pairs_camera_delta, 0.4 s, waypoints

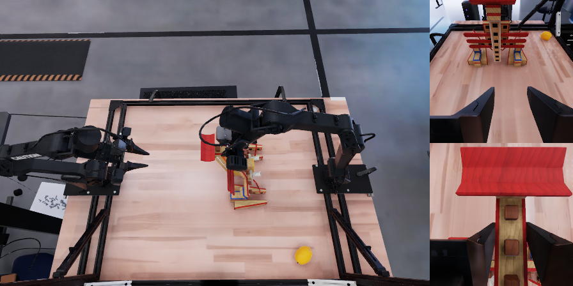R 30 23 820, -49 37 79, -1 -91 42, 31. L -228 55 824, 88 21 43, 0 90 -43, 37. Camera 1024, 0 -42 -91

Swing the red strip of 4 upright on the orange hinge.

R: position x=+24 y=-3 z=-7 rotation rx=+0.1 ry=+0.1 rz=+0.0 grip=-31 | L: position x=+3 y=+1 z=+4 rotation rx=+0.0 ry=-1.2 rz=+0.7 grip=+1
